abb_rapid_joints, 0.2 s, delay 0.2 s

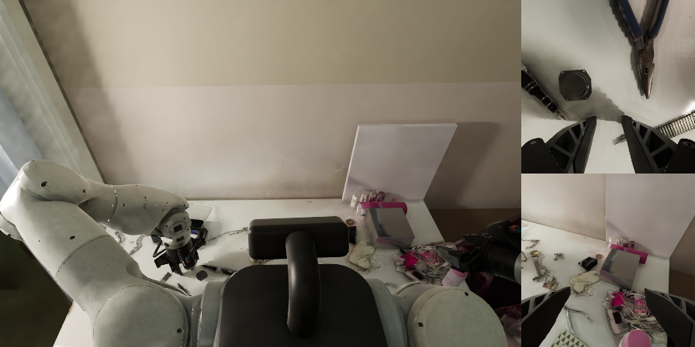R joints -145 -61 169 -130 36 44 62, 252 -405 245, 76 30 -58, 38 -93 1, 80. L joints 151 42 -112 -106 3 -10 -42, 348 280 12, -1 2 -100, -53 85 2, 27. Camera -191 43 876, 75 1 -67, -1 -100 -1
T_ROB_R: MoveAbsJ [-145.1,-60.8,168.7,-130.3,36.3,43.8,62.2], vmax, fine, tool0;
T_ROB_R: g_MoveTo 79.6;
T_ROB_L: MoveAbsJ [151.1,41.9,-112.2,-106.4,2.8,-9.7,-41.7], vmax, fine, tool0;
T_ROB_L: g_MoveTo 26.7;

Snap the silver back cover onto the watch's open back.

T_ROB_L: MoveAbsJ [149.3,42.1,-112.8,-109.4,1.2,-7.5,-43.4], vmax, fine, tool0;
T_ROB_L: g_MoveTo 37.7;
